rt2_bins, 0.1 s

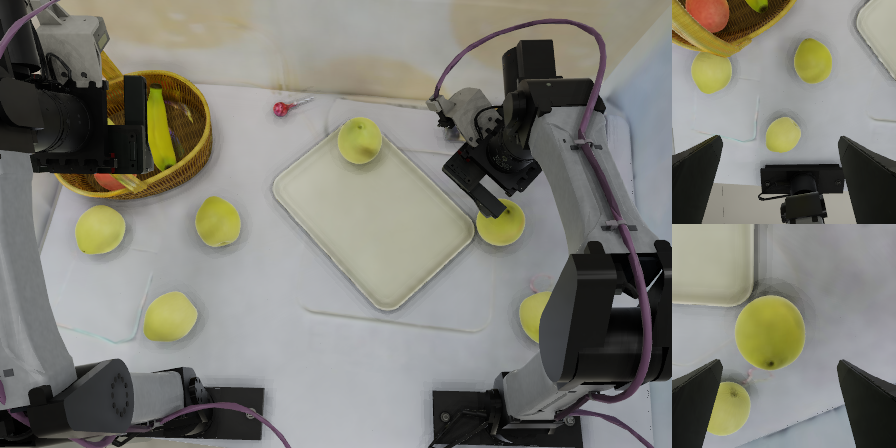R 321 -228 116, 13 12 -98, 74 -68 2, 86. L 278 273 312, 45 -2 -89, -2 -100 1, 87. Camera -2 -22 885, 33 5 -94, 2 -100 -5

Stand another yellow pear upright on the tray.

0 125 126 126 138 118 128 0 128 128 128 128 128 128 0
